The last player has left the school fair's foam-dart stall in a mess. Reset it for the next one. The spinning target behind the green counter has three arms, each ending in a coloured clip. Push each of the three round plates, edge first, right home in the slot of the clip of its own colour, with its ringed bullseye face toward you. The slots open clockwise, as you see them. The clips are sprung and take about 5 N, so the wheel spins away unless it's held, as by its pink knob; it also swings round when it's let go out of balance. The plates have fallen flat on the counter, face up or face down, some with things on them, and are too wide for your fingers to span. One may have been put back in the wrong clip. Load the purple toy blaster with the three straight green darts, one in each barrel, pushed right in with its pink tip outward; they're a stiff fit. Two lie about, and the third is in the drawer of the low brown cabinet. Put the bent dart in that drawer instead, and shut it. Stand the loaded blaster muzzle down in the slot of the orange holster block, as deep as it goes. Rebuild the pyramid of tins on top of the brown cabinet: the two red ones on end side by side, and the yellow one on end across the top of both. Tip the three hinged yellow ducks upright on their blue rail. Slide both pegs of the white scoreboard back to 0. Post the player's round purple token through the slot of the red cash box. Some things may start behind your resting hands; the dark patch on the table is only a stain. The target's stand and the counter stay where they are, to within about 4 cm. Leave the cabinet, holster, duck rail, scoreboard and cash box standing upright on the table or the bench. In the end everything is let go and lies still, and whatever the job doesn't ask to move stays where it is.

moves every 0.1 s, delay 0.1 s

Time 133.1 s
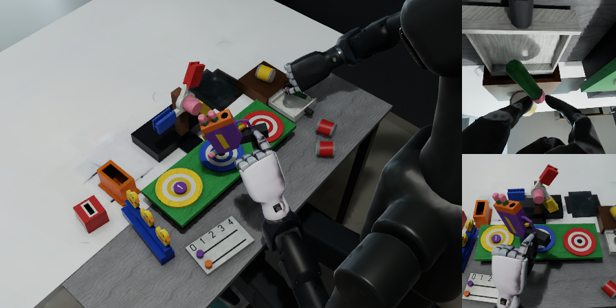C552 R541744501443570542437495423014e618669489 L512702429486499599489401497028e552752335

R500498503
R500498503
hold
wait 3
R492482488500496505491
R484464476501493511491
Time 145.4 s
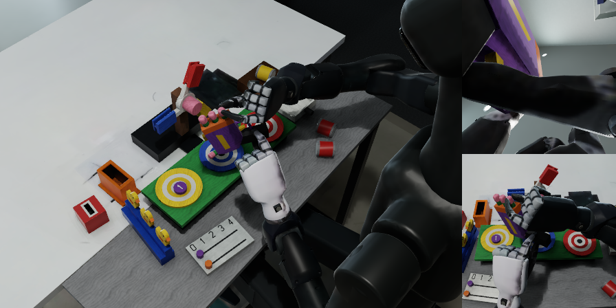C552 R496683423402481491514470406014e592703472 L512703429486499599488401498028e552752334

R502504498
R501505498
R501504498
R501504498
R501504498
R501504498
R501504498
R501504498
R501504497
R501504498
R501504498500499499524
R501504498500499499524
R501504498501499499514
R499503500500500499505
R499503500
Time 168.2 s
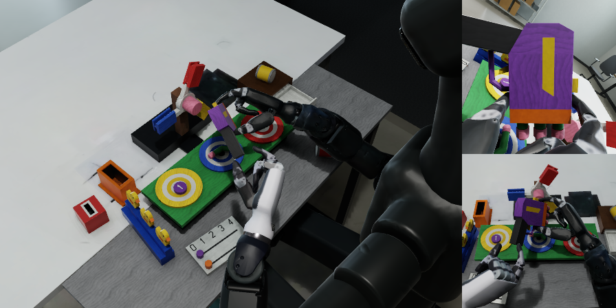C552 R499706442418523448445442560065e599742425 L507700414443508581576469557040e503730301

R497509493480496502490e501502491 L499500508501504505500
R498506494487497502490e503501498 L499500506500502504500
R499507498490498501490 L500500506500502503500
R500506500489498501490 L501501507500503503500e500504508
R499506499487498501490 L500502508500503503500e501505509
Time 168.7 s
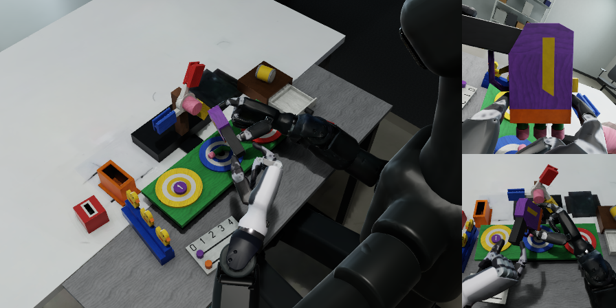C552 R498709441421507439443457570065e599743422 L507700416446504584581474553040e501729303

R499504496491498501490 L498501506
R499502497496499500490e503500503 L499500503
R499500498e503500506
hold
R501498502
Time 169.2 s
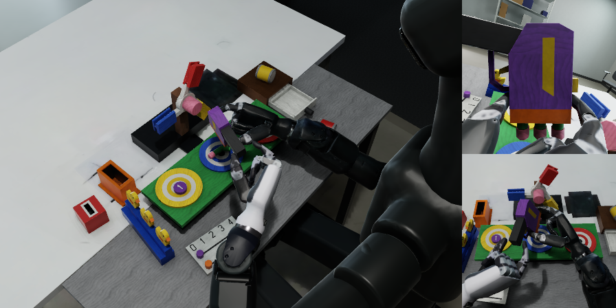C552 R498711440422501437441464572065e599743421 L507701418448503585582475551040e501730305

R501497501
R500498499
hold
hold
hold
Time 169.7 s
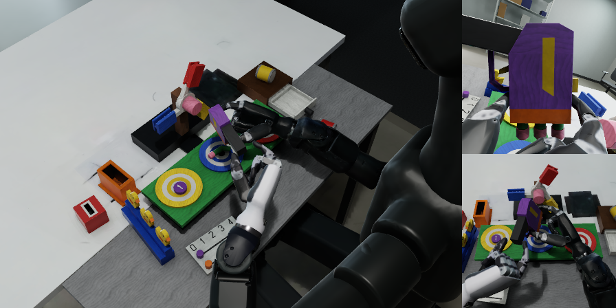C552 R498710440422500437442464573065e599743421 L507700418448503585582476551040e501730305

L496501502500501499500
L493503503500501498500
L491502506
L492500508
L496499506
L497498506e502505508
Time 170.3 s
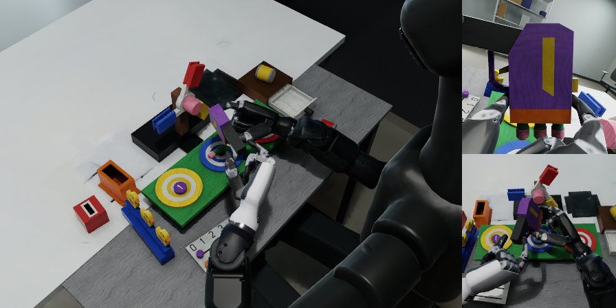C552 R498710441422500438442464573065e599743421 L504702420448504585582475551039e500730307

L497499506e503505508
L496499507
L496500507
L497500507
L497500507
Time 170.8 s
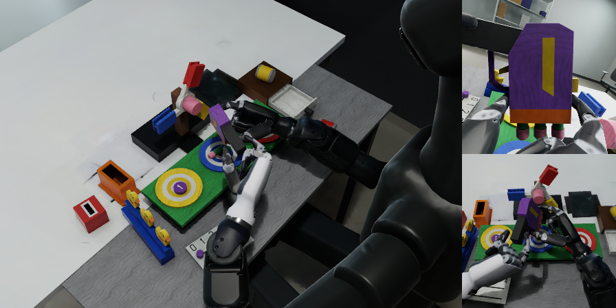C552 R498710441422500438442464573065e599743421 L503702423448504586582475551039e500731310

L499500504
L499500502500500499462
L500500500500500499462
L500500500500500499485
L501500500500500499485
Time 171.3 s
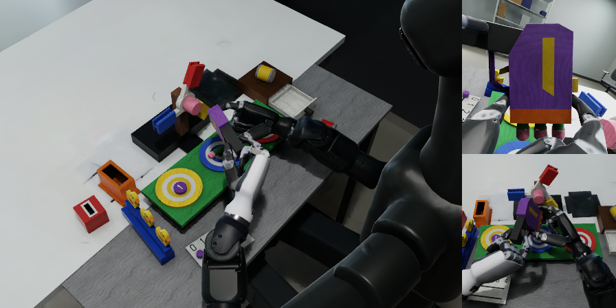C552 R498711440422500437442464573066e599743421 L502701425448503585582475551021e500731312

L501500500500500499485
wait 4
R500500500500500500525
R500500500500500500525
R500500500500500500515
R500501500500500500505
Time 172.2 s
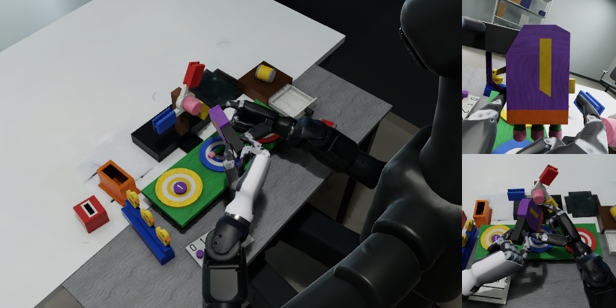C552 R498711441422500438442464573079e600743421 L502702425449504586582474551021e500731312

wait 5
R506500504
R512500507
R516500511
R517501513 L498501500
R517505515504499494500
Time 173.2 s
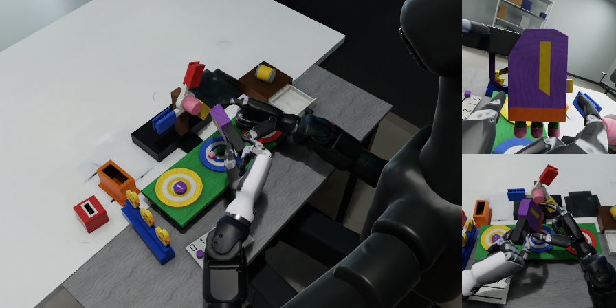C552 R501709442422499437442463573080e601744422 L503701425449504586583474550021e500731312

R516507515508498489500e519498529
R511506514511498487500 L485501499496496500490
R506504511513498487500 L470502498492491499490
R502501507511499490500 L470500497493491500490
R501500507510499490500 L470496497495493501490
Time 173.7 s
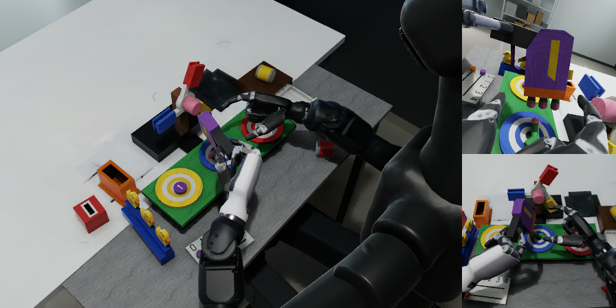C552 R506712446426519436433465566080e607742433 L496705425443512581578477558021e498729311

R500502506511498488500 L468498497495493501490
R499500505510498491500 L469499498495493501490
R500497507508499494460e493494510 L467500498496495501490
R499500506506500494460e492496504 L465500498497496500490
R498500503504500495466 L468499498498496501490
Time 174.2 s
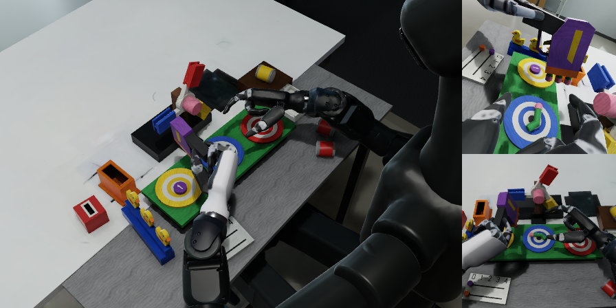C552 R505713447433540437426467558055e606739441 L481706423435519574572482567021e494725309

R498499500504499495489 L468498498498496501490
R499500501505499494495 L466498498498497501490
R498499502503500496500 L468497498498497501490
R495500498505498494500 L466497497499496501490
R495504499508497490500 L465498498499497501490
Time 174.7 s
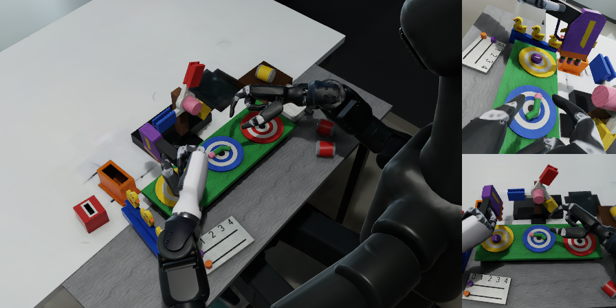C552 R505715448439551440422470554031e602737441 L466708422431522569567486573021e490720309

R495500500507498492500e477495493 L469498498499497500490
R494499500505499494500e481495493 L467497498498497500490
R494501497504499495500 L465497498498498501490
R495500497503498496500 L468497498499497501490
R496502501504499495500 L468499498500497501490
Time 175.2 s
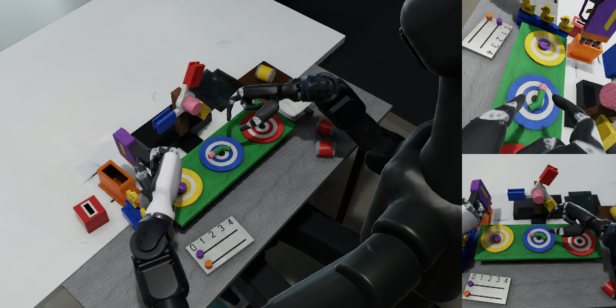C552 R503717448448565445417475549031e595735439 L451710421428526565564489576021e486716311

R497504505505499494500e485495495 L469501499500498501490
R498502505503500495500e484497488 L477500500
R495501499503499496500 L488504500
R493504493504497494500 L497509501
R494505501506498493500 L498508502
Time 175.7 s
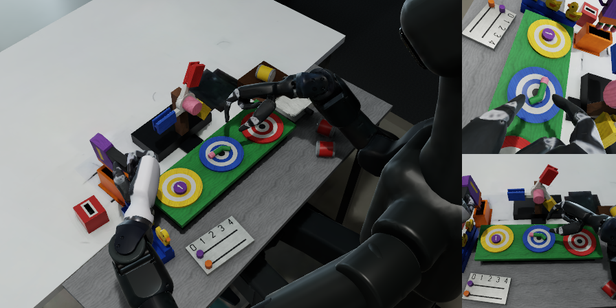C552 R502719448455573449413479546031e590733439 L441712419426526562562490578021e484715313

R495504505506499493500e485493497 L500504502
R495507507508499490500e483491497 L501499501
R492508501508498490500 L501497500
R491506497507497491500 L501498500
R493504504506499494500 L501498500
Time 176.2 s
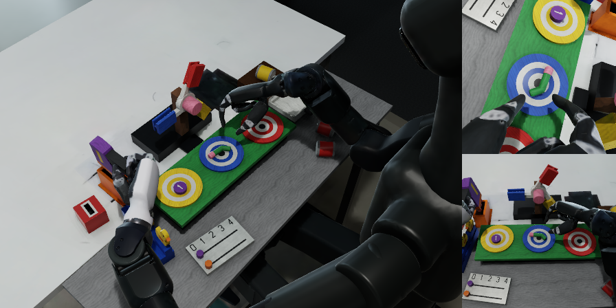C552 R499724449470585457409488540031e584730440 L440714420426526562562490578021e485716314

R495504505505499494500 L500498500
R496505505505499494500e490494498
R497505506505499494500e490494497
R495504502504499495500
R495503498503499496500
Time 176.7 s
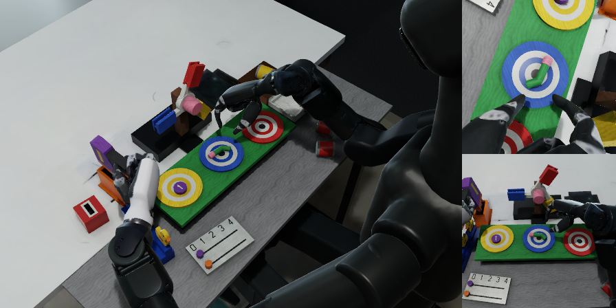C552 R498727451479591465408494538031e581726441 L440714420426526562562489578021e485716314

R497501500
hold
hold
hold
L501503501
L501506502
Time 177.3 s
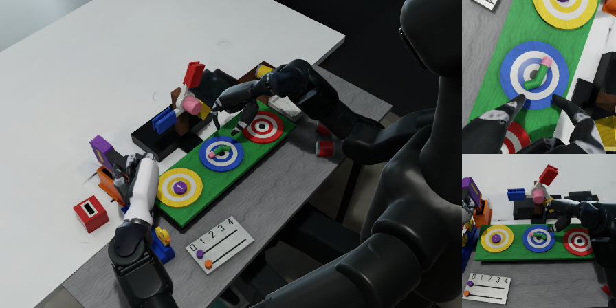C552 R497728451482593467407495537031e579725441 L440714420426525562562489578021e485716314

L502509502499501499490
L502511503
L501511503
L501511504
L501510504
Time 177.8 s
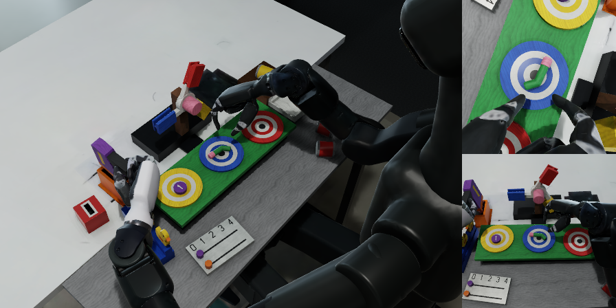C552 R497728451482593467407495537031e579725441 L440717420426526563562490578021e485717315

L501511504
L501511503
L501511502
L501509501
L501508500
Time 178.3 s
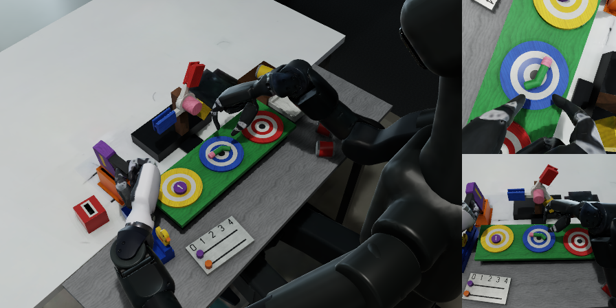C552 R497728451482593467407495537031e579725441 L440721421427526563562490577021e486718317

L501507500
L502506500
L502505500
L503505499498500501490
L503506498497500501490
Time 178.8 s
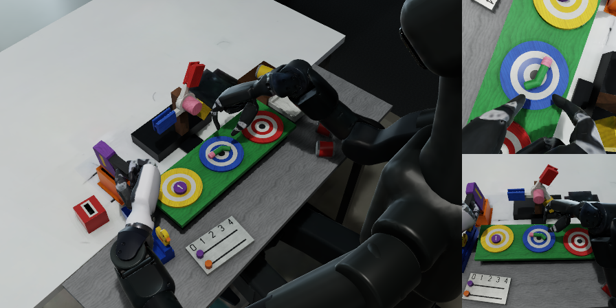C552 R497728451482593467407495537031e579725441 L440721421427525563563490577021e486719317

L503505497497500501490
L504506500496500501490
L503506501495499501490e501501499
L503506503494499501490
L503507503494499500490
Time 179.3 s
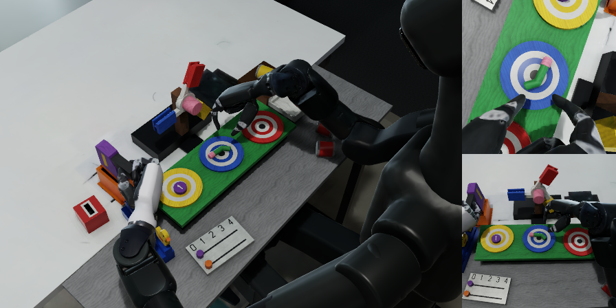C552 R497728451482593467407495537031e579725441 L441721422426525562563495578021e486718317

L502508503494500501490
L503509503493500501490
L502509503494500498490
L501509503494500497490
L499509503494500496490
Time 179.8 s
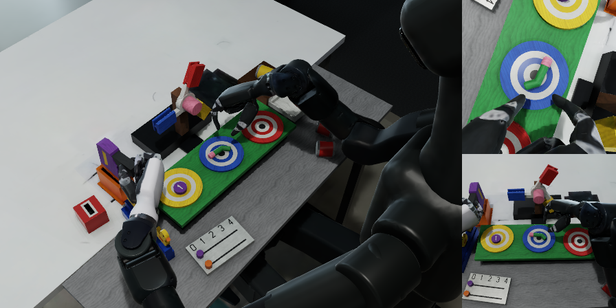C552 R497728451482593467407495537031e579725441 L442720424425527560563500578021e485717317

L499509503494500495490
L499509502495500495490
L499510502495499496490
L499512501495499497490
L500513500496500498490
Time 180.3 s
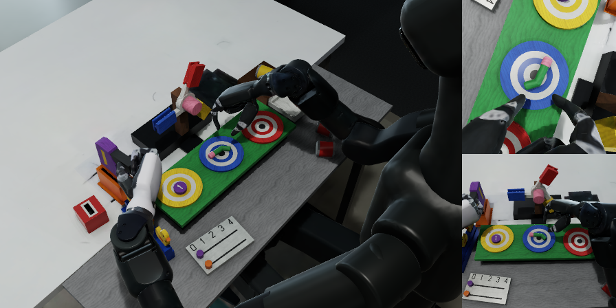C552 R497728451482593467407495537031e579725441 L441720425426533559562501578021e483715319

L500515499497500498490
L500516499497499498490
L500515499497499498490e498497498
L501515499497500498490e498496498
L501515498496500498490
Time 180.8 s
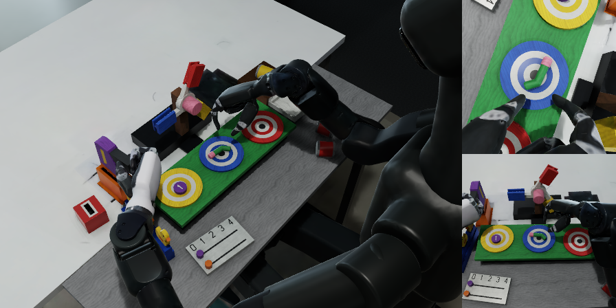C552 R497728451482593467407495537031e579725441 L440720425426532559562500578021e483714319

L501515498496500498490
L501515498496500498490
L501514498496499498490
L501513498496499498490
L502513498496500498490
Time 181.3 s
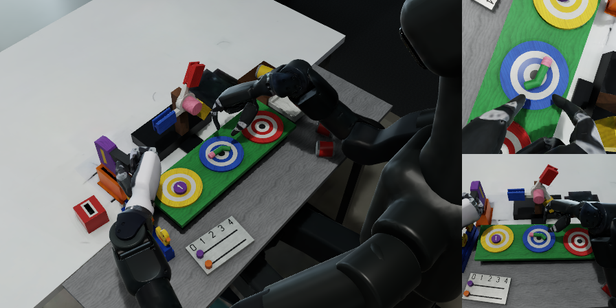C552 R497728451482593467407495537031e579725441 L440720426426533559562500578021e482713319

L502513497497500498490
L502514497497500498490
L501513497497500499490
L501513497497500499490
L501512497497500498490
L501512497497500498490
L500513497497499499490
L501513497497499499490
L501513497497500499490
L501508498
L500504498498500499490
L499501499499500498490
L500497500500500498490
L499495499502499499490
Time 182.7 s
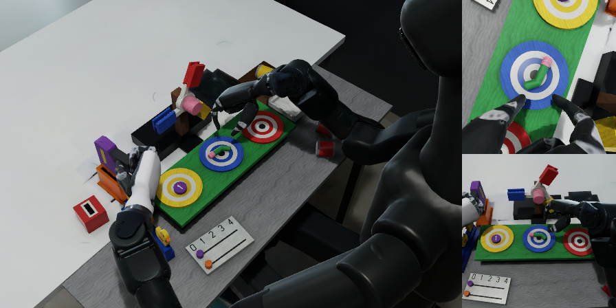C552 R497728451482593467407495537031e579725441 L440720426426534559562500578021e482713319

L499492498504500499490
L500492495507500499490
L499492493509500500490
L499493494508500500490
L499492495508500500490
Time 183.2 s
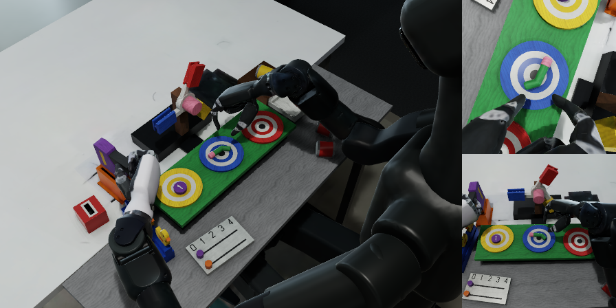C552 R497728451482593467407495537031e579725441 L440720424427532560562495578021e483714318

L499490494510501500490
L499490495509500500490
L498492498506500500490
L499493500504500501490
L499491501504500501490
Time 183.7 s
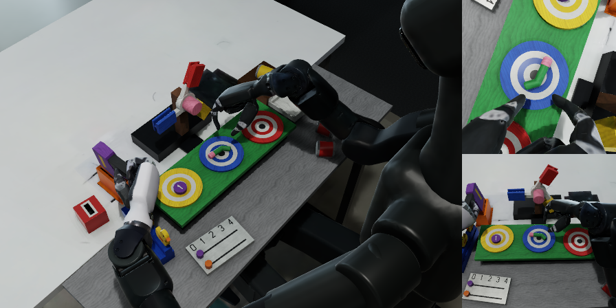C552 R497728451482593467407495537031e579725441 L439721422428529562562488577021e485717317

L500490502503500501490
L500488502503500502490
L500487502503500502490
L500487502504500501490
L501487501504501502490
L500489501503500502490
L499492501
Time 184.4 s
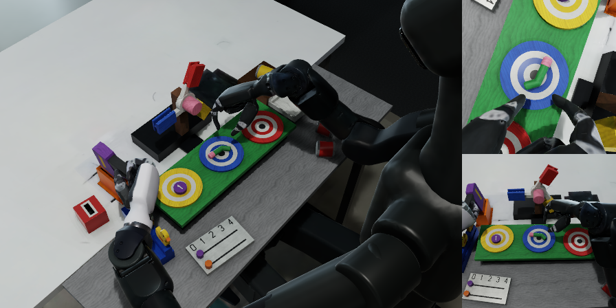C552 R497728451482593467407495537031e579725441 L440721422428528563562488577021e485718317

L499495500
L499496500
L499498500
hold
hold
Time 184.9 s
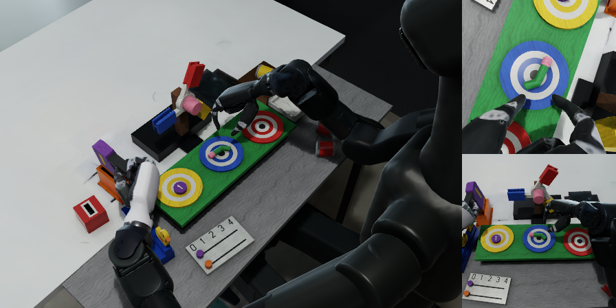C552 R497728451482593467407495537031e579725441 L440720422428527563562487577021e485718317

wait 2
L500501500
L500502499
L500504499
L500505499500500499490
L500506499
L501507499
L501506497
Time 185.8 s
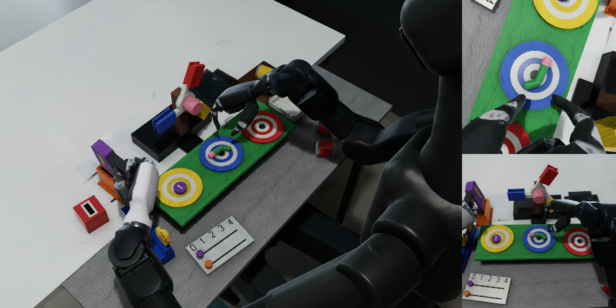C552 R497728451482593467407495537031e579725441 L439720422427526563562486577021e486718317

L502505496
L501505495e505506499
L501504495e505507499
L502504498500500500490
L505505501498501501490
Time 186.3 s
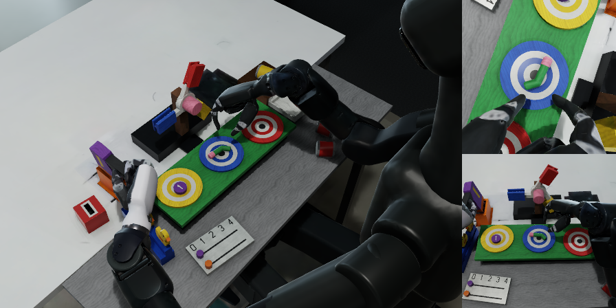C552 R497728451482593467407495537031e579725441 L439720420427526563562486577021e486719317

L506505502497501502490
L505506502496500502490
L505506502496500502490
L504505502496500502490
L503505502496500501490
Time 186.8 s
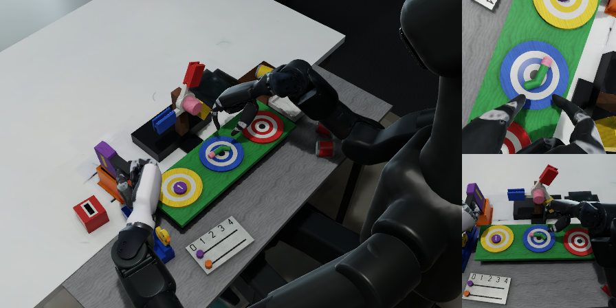C552 R497728451482593467407495537031e579725441 L441721422427526563563491577021e487719317

L503505502495500501490
L503504503495500501490
L503503503495500501490
L503504503495500501490
L503504503495500501490
